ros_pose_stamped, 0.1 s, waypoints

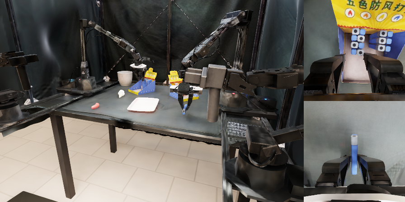R -152 -249 40, 0 -1 -100, -4 100 -1, 11. L 217 149 84, 28 -17 -95, -47 -88 2, 35. Camera -979 -378 350, 89 33 -32, 35 -94 0
right_pose: {position: {x: -0.1516, y: -0.2486, z: 0.0403}, orientation: {x: -0.019, y: 1.000, z: -0.006, w: 0.001}}
right_gripper: {position: 0.0115}
left_pose: {position: {x: 0.2165, y: 0.1488, z: 0.0841}, orientation: {x: 0.958, y: -0.237, z: 0.157, w: 0.048}}
left_gripper: {position: 0.0347}

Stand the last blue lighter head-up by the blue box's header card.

right_pose: {position: {x: -0.1506, y: -0.2269, z: 0.0705}, orientation: {x: 0.041, y: 0.999, z: 0.027, w: -0.022}}
right_gripper: {position: 0.0000}
left_pose: {position: {x: 0.2093, y: 0.1493, z: 0.1096}, orientation: {x: 0.955, y: -0.243, z: 0.161, w: 0.050}}
left_gripper: {position: 0.0470}
